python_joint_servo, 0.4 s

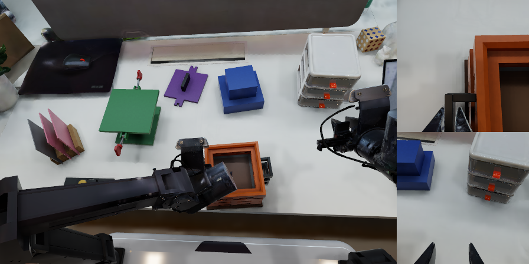R joints 11 50 51 -34 0 0, 293 -252 234, 81 15 -57, 18 -98 0, 29. L joints -66 87 58 -45 -37 -65, 223 75 102, 60 4 -80, 9 -100 2, 6. Camera -11 -9 742, 48 12 -87, 6 -99 -11
right.servo_j([0.188, 0.866, 0.886, -0.598, 0.005, 0.005])
right.gripper.move(0.029)
left.servo_j([-1.150, 1.510, 1.011, -0.792, -0.646, -1.136])
left.gripper.move(0.006)

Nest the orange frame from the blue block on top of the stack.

right.servo_j([0.187, 0.866, 0.886, -0.597, 0.005, 0.006])
right.gripper.move(0.030)
left.servo_j([-1.146, 1.514, 0.988, -0.778, -0.645, -1.130])
left.gripper.move(0.000)
